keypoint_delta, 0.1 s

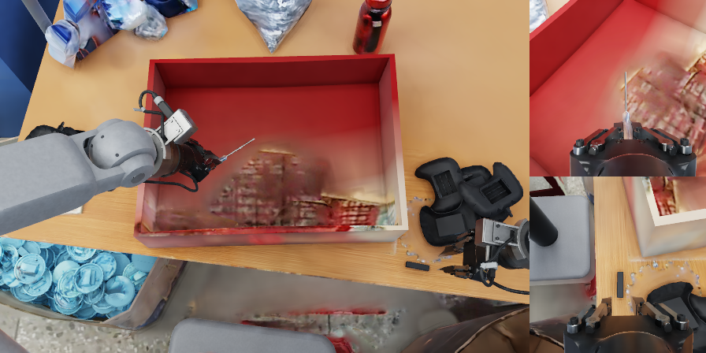R 347 1055 188, -31 95 4, 16 1 99, 26. L -94 1009 383, 41 87 29, 58 -1 -81, 9. Camera 1135, 0 94 33, 100 0 0

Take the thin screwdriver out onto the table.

R508452528533509489519506499 L440460487497499504509498490
